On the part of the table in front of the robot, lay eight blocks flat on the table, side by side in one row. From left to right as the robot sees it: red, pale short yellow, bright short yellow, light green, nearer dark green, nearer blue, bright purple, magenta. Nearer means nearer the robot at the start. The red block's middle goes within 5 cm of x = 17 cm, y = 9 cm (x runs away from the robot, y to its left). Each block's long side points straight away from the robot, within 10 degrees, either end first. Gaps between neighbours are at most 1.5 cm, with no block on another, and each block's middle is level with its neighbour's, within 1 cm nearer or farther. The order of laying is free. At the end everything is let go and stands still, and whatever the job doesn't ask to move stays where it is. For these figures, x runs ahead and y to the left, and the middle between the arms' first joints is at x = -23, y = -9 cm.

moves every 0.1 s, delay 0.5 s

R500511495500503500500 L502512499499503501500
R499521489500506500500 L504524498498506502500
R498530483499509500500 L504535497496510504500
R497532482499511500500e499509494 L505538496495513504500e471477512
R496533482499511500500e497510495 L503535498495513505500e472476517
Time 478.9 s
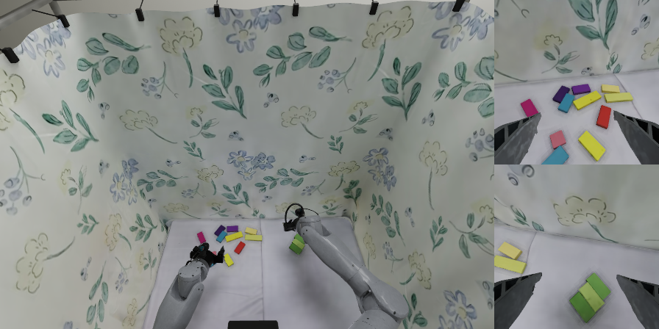C548 R547770400492583556599499515078e597723300 L454771373517558580598494483079e410753254

R496531482499511500500 L501532498495514506500
R496529483500512501500 L501526499496514505500
R495528484500512501500 L500522500496513505500
R496525486499511500500 L500518501496513505500
R496522488499511500500 L500515501496513505500
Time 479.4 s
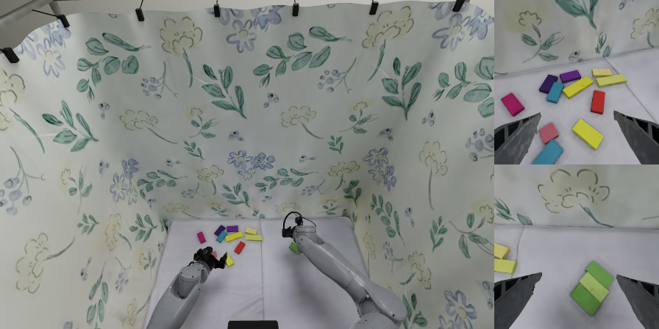C548 R547781395501582557600499499078e597727297 L457784372527563573595496468079e403748257

R497518490499512500500 L500512502496513505500
R496517490499512501500 L500510502496513505500
R496513493500512501500 L499507502496513505500
R498511494500512500500 L498507501496513504500
R498509495500512500500 L498506502496513504500
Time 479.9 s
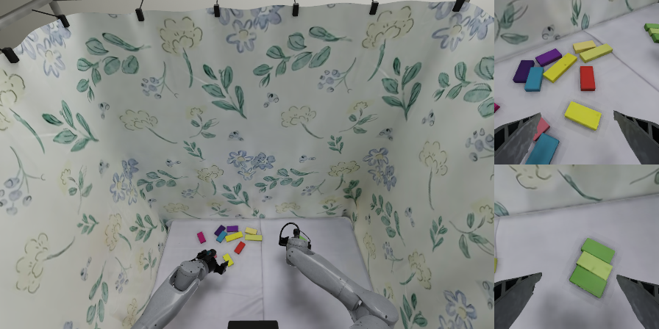C548 R547793388514582556597499477078e593734296 L459796371539571559584500445079e396740266

R497509495500512501500 L498506502497513505500
R497505497500507501500 L499502503499508503500
R497504498500507500500e493499507 L500503503499505502500
R500505498500511500500e491499509 L501505501498506502500
R498503499500507500500 L502504501499505501500
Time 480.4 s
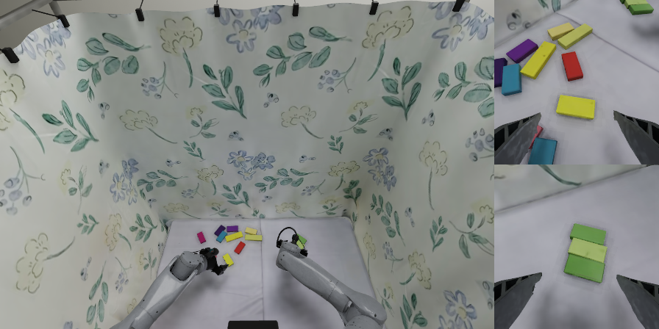C548 R547799385526582551589499455078e587739297 L460801370546578542567500426079e394736275

R498503499500505500500 L501501502
R499505498500506500500
R499504498500504500500
R498502499
hold
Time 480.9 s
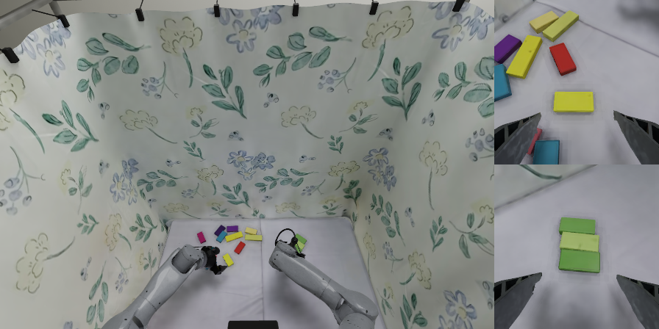C548 R547802383534582546581500441078e582741299 L460804370547582532556500417079e395733281

hold
hold
hold
R505507504 L503507502
R509514509 L506514505
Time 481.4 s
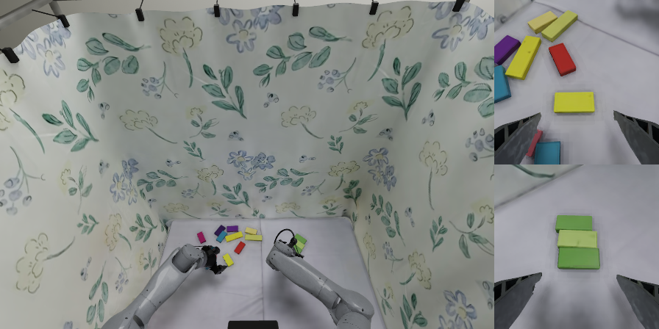C548 R546804382537582544577500436078e580742300 L460804370548582532556500417079e396734282

R512518511500501500500 L508517505
R510518511 L509517506
R508515509 L508515506
R506512507 L507512505
R504508505 L505508504
R502506504 L504506503
R500502503500500500460e500496505 L501503502500500500460
R500500502500500500460e501495505 L500501501500500500460
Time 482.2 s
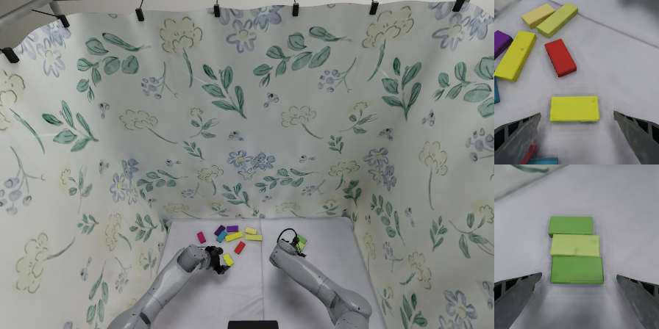C548 R551811387537582544576500435078e578743300 L463811372548582532555500417079e399737285

R500498502500500500460 L500500500500500500460
R502498501500500500460 L500500500500500500460
R501490502500500500460 L500492500500500500460
R501483502501500500460 L500484500500500500460
R497474499 L495474498
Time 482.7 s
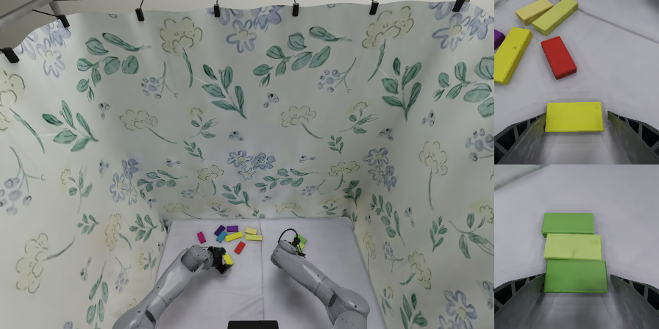C548 R552815388537582543576500435062e577742301 L465814374548582532555500417062e402739287

R495469494 L490470496
R495479497 L491481497
R499491501e504494504 L496494499
R501498501e502495503
R501497503
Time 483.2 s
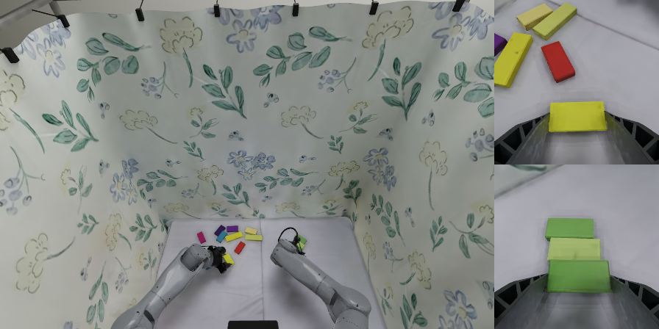C548 R552811388537582543576500435058e578741302 L465810373548582531555500417058e401738286

R500498502
R500498501
R500499501
R500499501
R501499501
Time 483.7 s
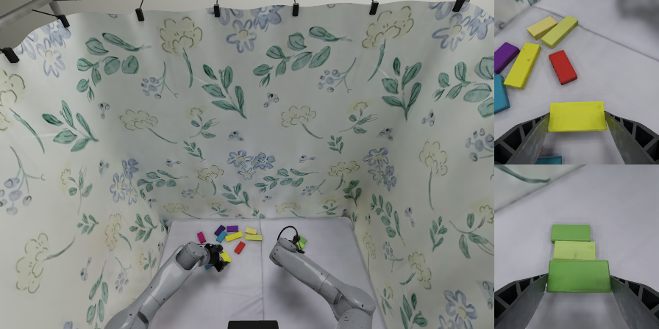C548 R550805386537582543576500435058e581739302 L463804373548582532555500417058e398735285

R501499502
R501499501
R500498501
R500498501
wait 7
R491499496500492500490 L508497493500503500490
R481498492500484500490 L516494487500507500490
R478499489500480500490 L521497483500512500490
R480500488499480499490 L521499484500515500490
R482500489499481499490 L519501486500516500490
R482499490500481500490 L518502488501516500490
R483499491500481500490 L515505491501516500490
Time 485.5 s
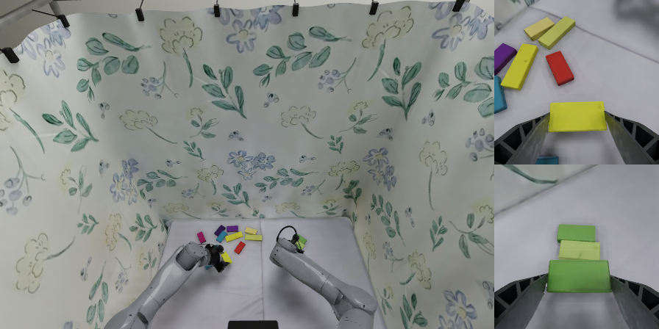C548 R548803386533582547581501441058e582738302 L465803371549582530553500415058e397734285

R485500490500481500490 L514507492500516500490
R485500491500480500490 L509510495500516501490
R486500492500481499490 L506511498500516500490
R487500493500481499490 L502510501500512500490
R486500493500481500490 L501509502501509501490
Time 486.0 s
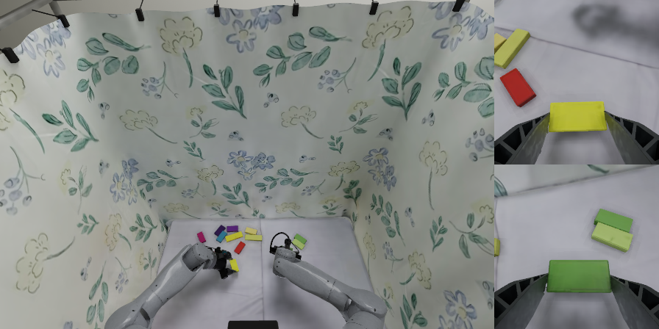C548 R537802381515582555596500473058e589736299 L474804363555582516529500404058e399733288

R487500493501481500490 L501508501501505500490
R486500493501481500490 L501508501
R487501493500481500490 L500508500
R487501494500481500490 L501509499
R488501494500481499490 L501509499
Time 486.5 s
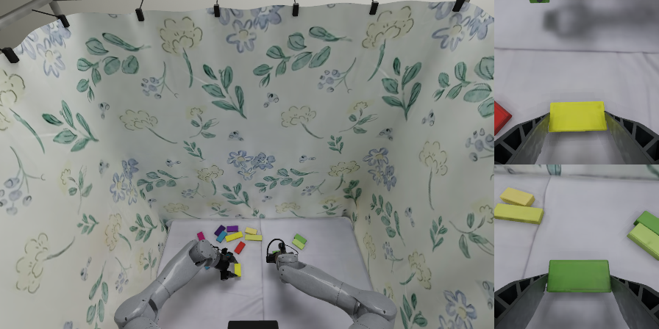C548 R528803377495582557600500509058e594732296 L477809360558582502504500400058e403734295

R487501494500482499490 L501508499
R486500494500482500490 L501505499500501501522
R486501494500481500490 L501503499500501501522
R487501494500481499490 L502501500500500500518
R486501494500481499490
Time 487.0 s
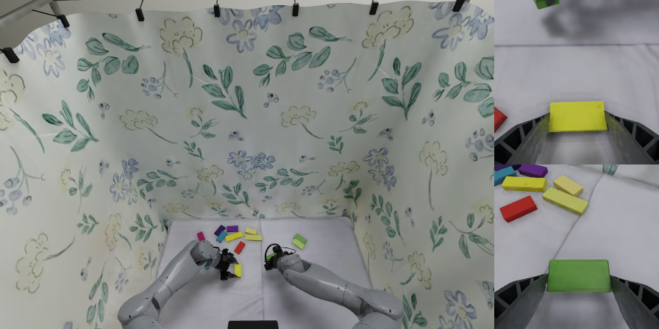C548 R520803373474582551590501544058e598727296 L477812361558582501501500400058e405734296

R482500493501481500490
R482501493501481500490
R482502493500481500490
R482502494500481500490
R483503495500481500490
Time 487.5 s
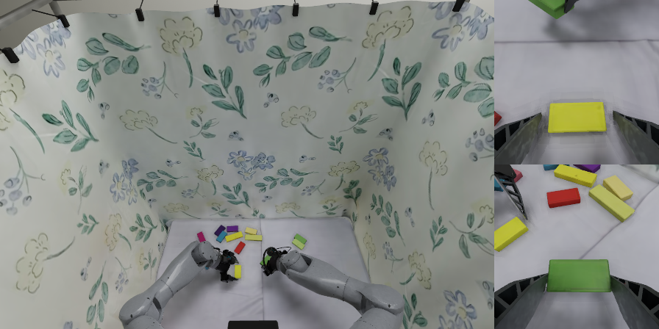C548 R513804369460582541572500569058e598724299 L478814360557582501501500400077e405735296

R484504494501480500490
R488507496501480500490
R491510497500481500490
R495511500500481499490
R497510501500481499490
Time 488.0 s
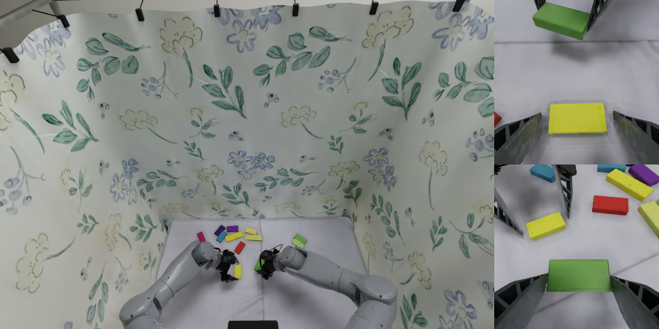C548 R503805364447582523541501591058e594720306 L478814360557582501501500400078e406735296

R498508503501489499490
R499508503501497500490
R499505500
R500506499
R499507498
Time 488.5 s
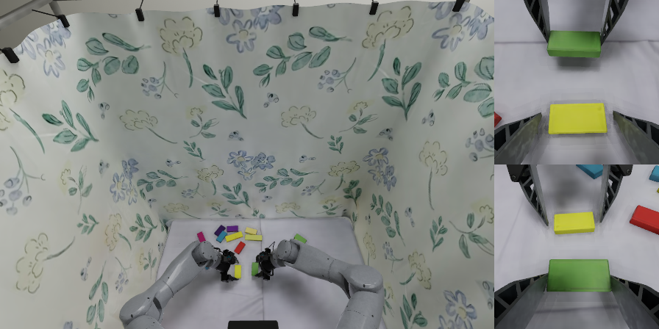C548 R499809361442582503506501600058e587718313 L478814360557582501501500400078e406735296

R499507498
R499507498
R499507499
R500506499
R500504498499500499520
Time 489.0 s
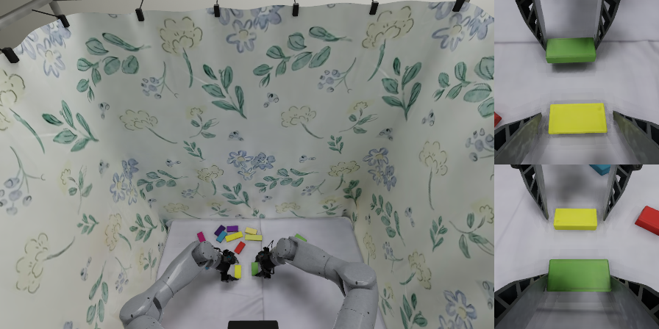C548 R499811362442582500500499600058e583719315 L478814360557582501501500400078e406735296

R499502498500500500520
R499501498500499500517
R499501498
hold
hold
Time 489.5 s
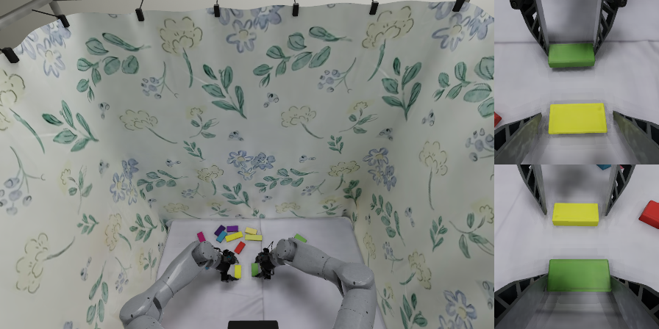C548 R499814362443582500500500600059e582720315 L478814360557582501501500400078e406735296

hold
R504490502 L501489504
R507479503 L502477508
R514475509500509500500 L506472519500497500500
R518477512500517500500 L507475526500493500500
R522484512501519500500 L511481531500488500500
R522489512501519501500 L511487533500484501500
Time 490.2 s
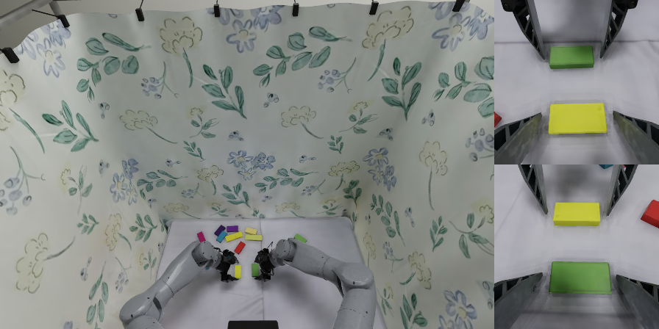C548 R499813361443582500499500600077e583720314 L478814360557582500501500400078e406735297

R522494510500520501500 L512492533500483501500
R522497508499520500500 L513493533500483500500
R521498508499519500500 L513495533500484500500
R520499508500519500500 L513496534500484500500
R520500508500520500500 L512497532499483500500
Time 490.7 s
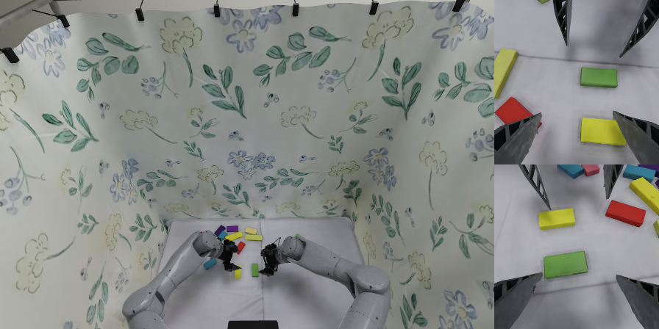C548 R506804367444582513521499598077e591716310 L481804371556583507515499401078e409733301

R519500507499519501500 L512497529499483500500
R519501507499519501500 L511498525500483501500
R519501507500519500500 L510499522500483500500
R518501506500519500500 L509501516499484500500
R518501507499519500500 L507503513498483500500
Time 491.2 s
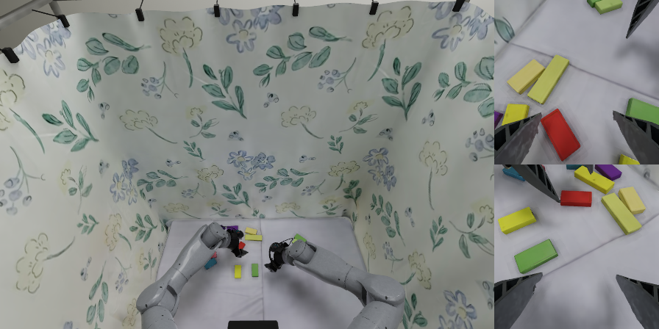C548 R516802373452582532555499584077e598717303 L486802388549584523544499410078e418736306

R519501508499519500500 L507502510499483499500
R519500508500519500500 L507503507499483499500
R519500508500519501500 L506503505499484500500
R519501508500519501500 L507501505499484500500e508498504
R519502509500519500500 L503502506499484501500
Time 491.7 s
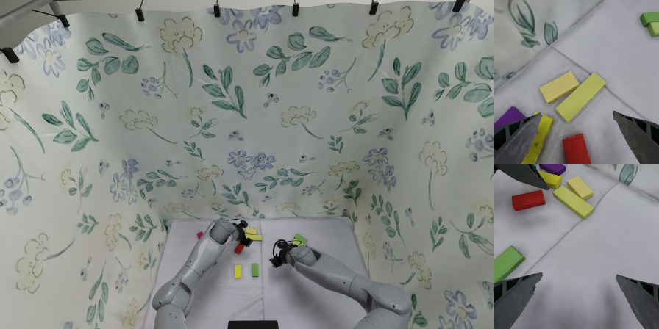C548 R526802377466582546580500560077e601720298 L489802400537585537570500429078e429740308

R517502508500519500500 L502500508499484501500
R516502508500519500500 L505501506499486500500
R514503507500519501500 L505502505499490500500
R512503507500519501500 L504502501499495499500e505498503
R511503506499519500500 L502501500e495496504
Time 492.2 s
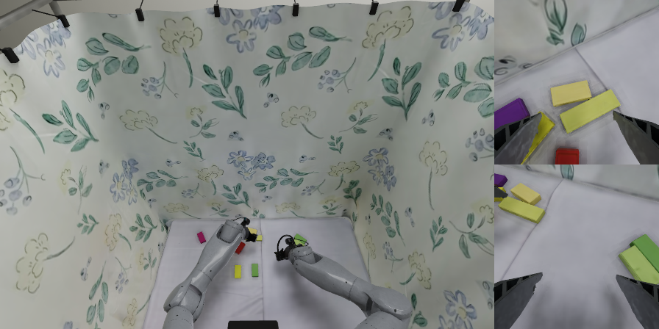C548 R537802383484582555596500528077e601723296 L491803405524586545589499454078e438744307

R508503505499519500500 L496499502
R506503504500519501500 L497499503
R504503503500519501500 L498499502
R504503502500519501500
R500502501500511501500 Le491494505
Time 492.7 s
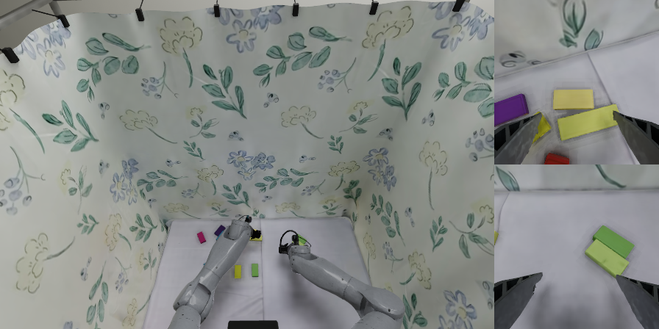C548 R546802387505582557600499493077e597727297 L493804407516587547596499471078e445744308

R500502501500511501500 Le490492506
R505502502500516500500 L495498503
R501502501499511500500 L498499502
R500502501499511501500
R504501503500515501500 L499499501e493494504
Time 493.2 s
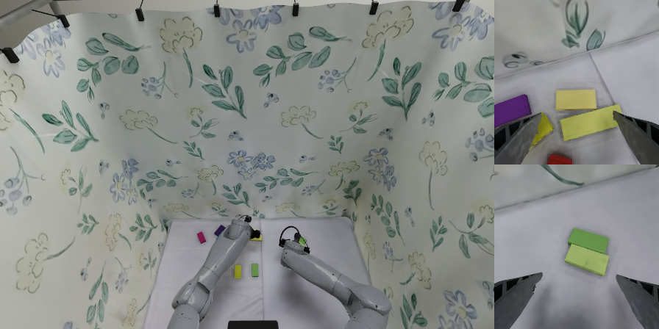C548 R550803389523582553592500461077e590732301 L493804407516587547596499471078e444743309

R502500503500511501500 L499499501e491492506
R498500502500504500500 L495498503
L497498502
L499499502
hold
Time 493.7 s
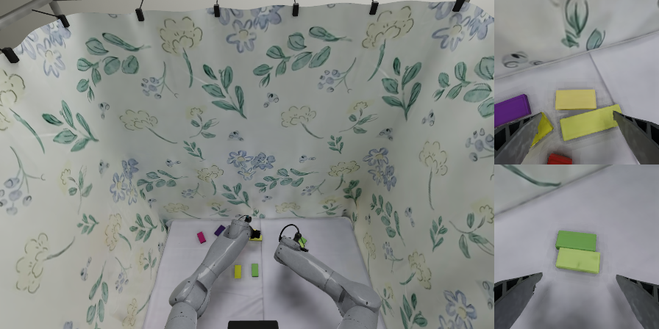C548 R552804389534582546580500441077e584735304 L493804407515587547596499471078e441741311

hold
hold
hold
hold
hold
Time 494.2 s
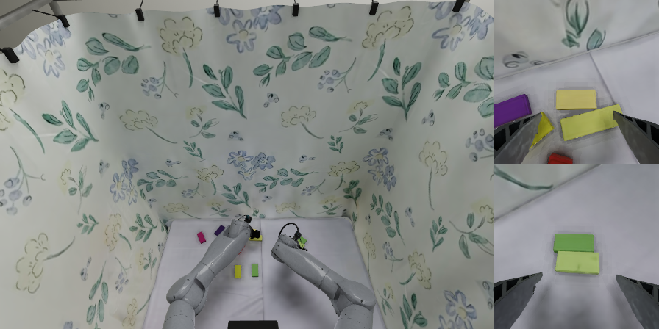C548 R552804390537582544577500436077e581736305 L492804407515587547596500471078e440739312

R503507503500501500500 L502507504500500500496
R506514507 L504514508
R507518508500502500500 L505518509
R507519507 L505518510
R505517505 L503515509
R505514504 L502512507
R503510503 L501509505
R502508502 L501507503
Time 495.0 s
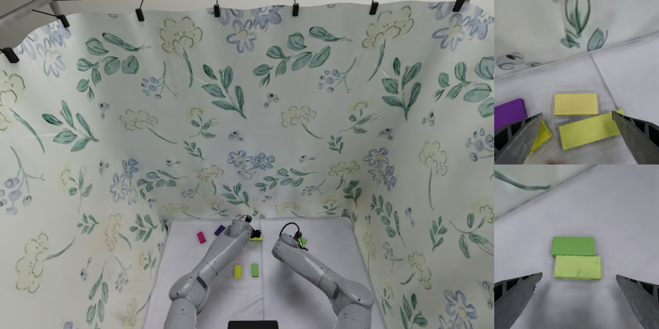C548 R554806392537582544576500435077e580736306 L493806409515587548596499471075e442738313

R501505500500500501460 L501503501500500501460
R500503499500500501460 L501500500501500501460
R500502499500500500460 L501499500500500500460e497496503
R500501499499500500460e501496503 L500501499500500499460e496496503
R500493499499500500460e505493503 L495492502501500501460
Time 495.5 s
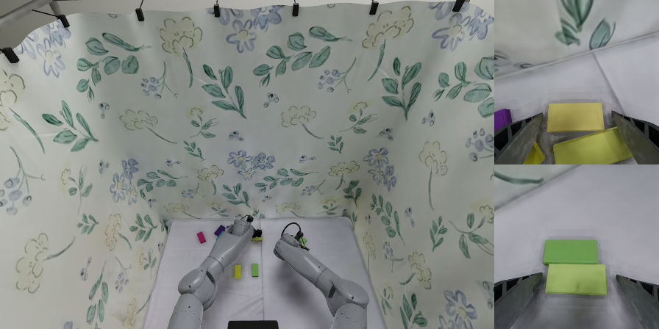C548 R557813395538582543575500434077e577737307 L494814413515587548596499471074e449734317

R500485499500500500460 L498485500500500501460
R498476497 L499476496
R494471493 L498471492
R495481496 L498483494
R499493500 L500496497
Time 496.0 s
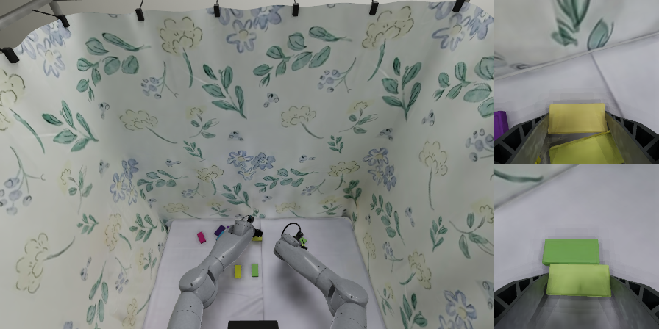C548 R557813395538582543575500433059e577737307 L495814413515586548596500471058e449733317

L499502498
L499501498
L499501498
hold
hold
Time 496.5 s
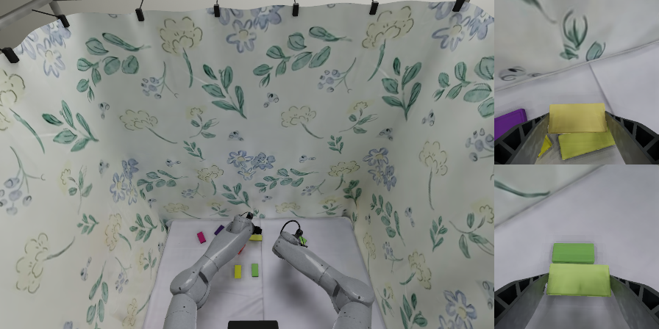C548 R555804393538582543575500433059e580734307 L494804412514586548596500471058e443734316

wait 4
R489499495500491500490 L495499489500504500490
R478498491500483500490 L489498479500508500490
R475499487499480500490 L484499473500513500490
R476499486499481499490 L484498470500516500490
R477499487500481499490 L482499471500517501490e454483493
R476500488500480500490 L482500471500517501490e457477495
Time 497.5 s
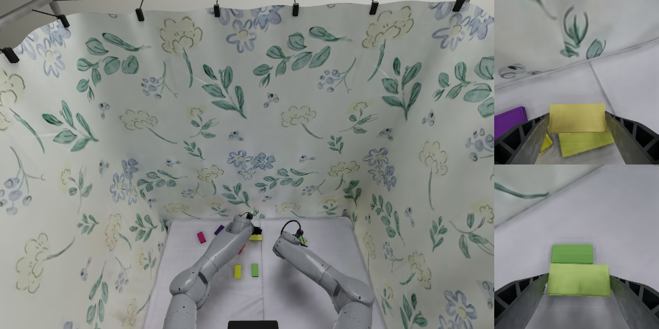C548 R554804393537582544576500435059e581734307 L494804411515586548595500470058e440734316

R478500488500480500490 L480498474501517502490
R479499488500481499490 L482498475501517501490
R480499489500481499490 L483500474501517501490
R480499490500481500490 L482501474501517501490
R481500490500481500490 L483501473501517501490
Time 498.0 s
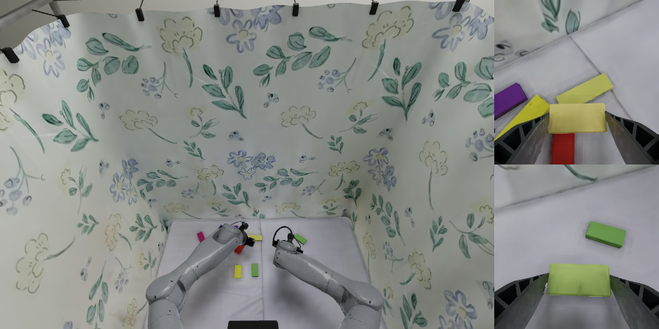C548 R541803388520582554594501465059e587732304 L488803396528587541585498447058e422733310

R481500490500480499490 L483501474501517501490
R481500491501480499490 L484501473500517500490e482480493
R481500491501481500490 L483501473500517500490
R481500491500481500490 L483501475501517501490
R481500491500481499490 L484502476500517501490
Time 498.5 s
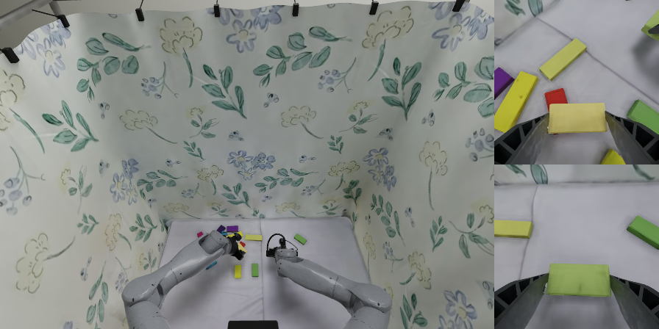C548 R529803382499582557600501500059e592729301 L480803382539586532564499423058e406723306

R481500492500481499490 L487504479500517501490
R480500491500481500490 L488505484501517501490
R481500492501481499490 L491508489500517500490
R480501492501481499490 L493510493500516500490
R478501491500481500490 L497511498500513501490
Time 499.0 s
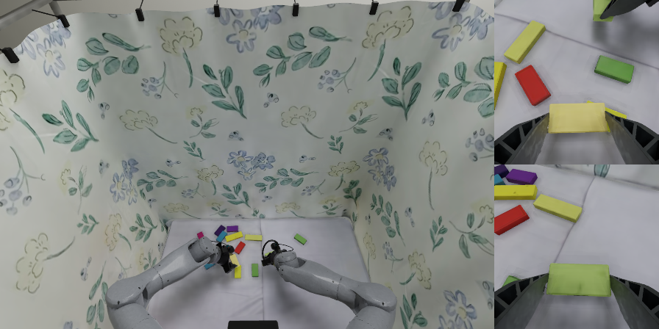C548 R518803376479582553593501536059e594726301 L473804368547586518537499407058e398716302

R478500491500481500490 L500510500500511501490
R477500491501481499490 L501508502501506500490
R476501491501481499490 L500508502
R475502491501480500490 L500509500
R476502492501480500490 L500509499
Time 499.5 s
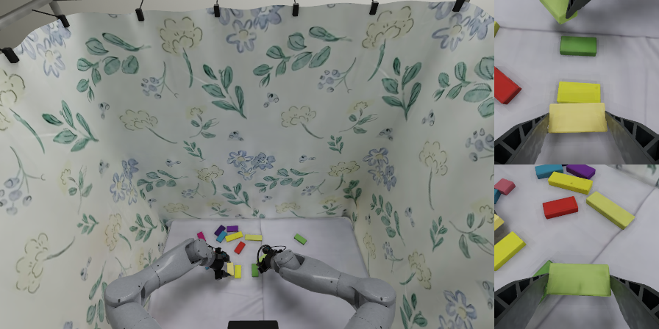C548 R507803371462582542575501566059e594723304 L469808360550586503508499400058e398714303

R479503493501481499490 L500508499
R481504494501480499490 L500508499
R486507496500480500490 L501506499500501501521
R490509499501481500490 L501503500500501501521
R496511501501481499490 L500501500500500500518
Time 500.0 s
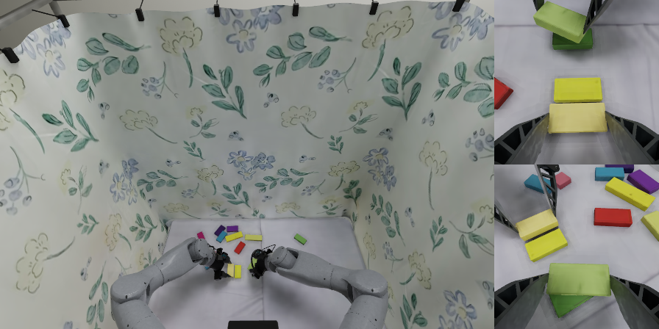C548 R495804365449582526547501588059e589720310 L469812361551586501501500400058e400715305

R498510501501480499490
R500509504501489499490
R500508504
R499505501
R500506499
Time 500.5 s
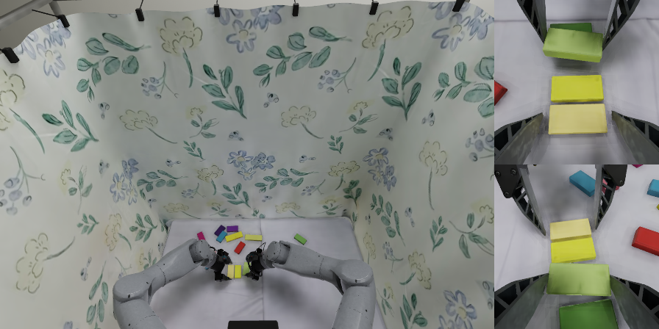C548 R488808361443582507513501599059e581717317 L469814360550586500500500400076e401716305

R500507499
R500506499
R499506499
R499507500
R500506499
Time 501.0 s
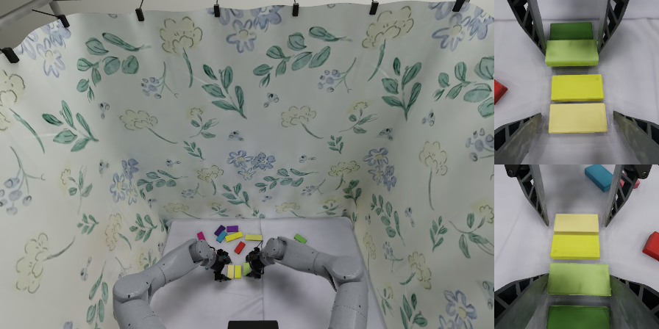C548 R488811362443582500500500600059e575717320 L469814360550586501501500400078e401716305

R500504499500500500520
R500502500500500500520
R500501500500500500517
hold
hold
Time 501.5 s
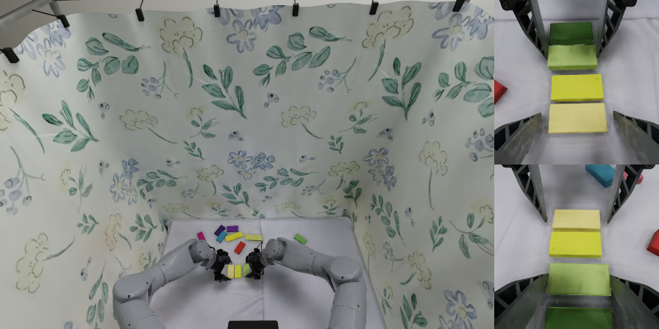C548 R488813362443582500500500600059e574718320 L469814360550586500501500400078e401716305

hold
R499490504 L498489503
R499478508 L495478506
R499472518501502500500 L490473514500492500500
R500473525501505500500 L487475518499485501500
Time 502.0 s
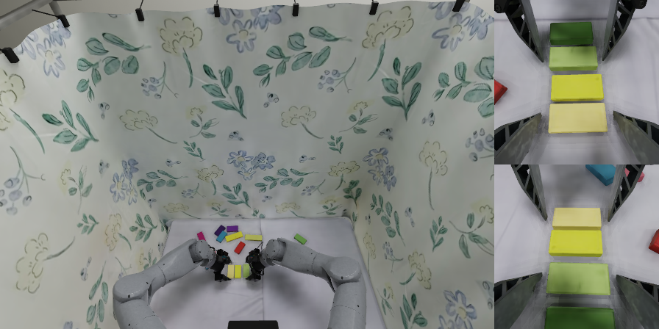C548 R488814362443582500500501600077e574719320 L469814360550586500501500400078e401716305

R500480528501508500500 L485483518499482501500
R499486528501511500500 L486487519500482501500
R498493525501511500500 L485491518499482501500
R498498522501511500500 L485493516498482501500
R499502518500511500500 L485495516498482501500
R499503514500511500500 L486496516499482501500
